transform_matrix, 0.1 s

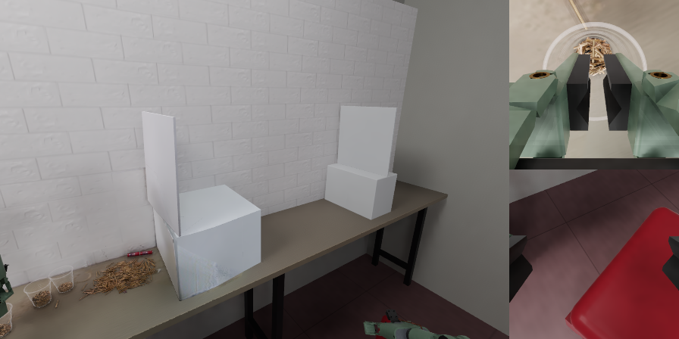R 739 -423 -144, 75 0 -66, 2 -100 2, 75. L 587 687 71, 0 -1 -100, 5 -100 1, 9. Base. Camera 89 2 609, 96 1 -29, 1 -100 0
right matrix: 0.657 0.021 0.754 0.739 0.027 -1.000 0.005 -0.423 0.754 0.017 -0.657 -0.144; gripper: 0.075
left matrix: 0.999 0.053 0.002 0.587 0.053 -0.999 -0.007 0.687 0.001 0.007 -1.000 0.071; gripper: 0.009
base: 0.000 0.000 0.000

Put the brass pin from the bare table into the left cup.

right matrix: 0.656 0.022 0.754 0.739 0.027 -1.000 0.006 -0.423 0.754 0.017 -0.657 -0.144
left matrix: 0.984 0.181 -0.003 0.592 0.181 -0.984 -0.001 0.693 -0.003 0.000 -1.000 0.092; gripper: 0.011
